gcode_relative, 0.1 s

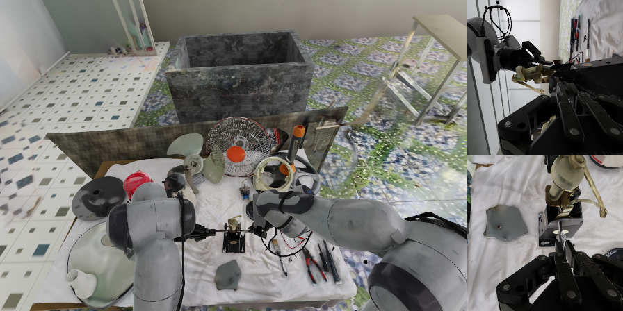R 400 -6 163, 6 55 -83, 100 -9 1, 10. L 408 166 146, -6 -100 -1, 0 1 -100, 11. Camera -58 73 1108, 69 -2 -72, -6 -100 -3

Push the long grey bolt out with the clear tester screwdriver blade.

T1 G91 G1 X-0.2 Y-0.4 Z0.3 A0.0 B0.0 C0.0 S0.0
T2 G91 G1 X0.0 Y0.0 Z0.0 A0.0 B0.0 C0.0 S0.4
